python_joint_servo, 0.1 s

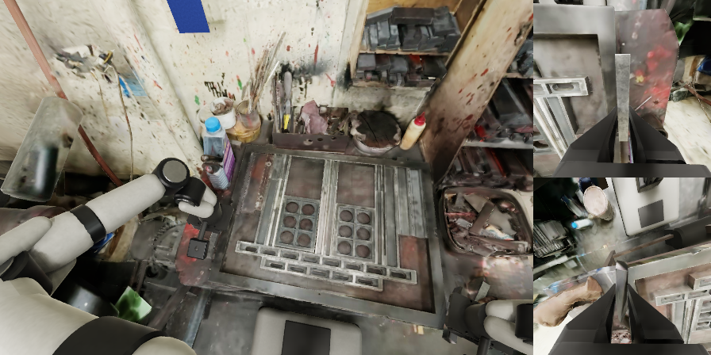R joints -44 104 -76 -137 -60 -31 -42, 194 -283 59, -1 0 -100, 30 95 -1, 17. L joints -48 72 -60 -107 -55 -59 -53, 328 291 56, -6 10 -99, 3 99 10, 16. Camera 123 43 735, 48 17 -86, 17 -98 -10
right.servo_j([-0.774, 1.817, -1.326, -2.387, -1.040, -0.533, -0.726])
right.gripper.move(0.017)
left.servo_j([-0.843, 1.261, -1.044, -1.864, -0.957, -1.037, -0.931])
left.gripper.move(0.016)

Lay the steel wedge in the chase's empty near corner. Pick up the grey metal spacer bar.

right.servo_j([-0.785, 1.815, -1.352, -2.439, -0.909, -0.371, -0.822])
right.gripper.move(0.000)
left.servo_j([-0.900, 1.261, -1.118, -1.895, -0.758, -0.857, -1.123])
left.gripper.move(0.000)
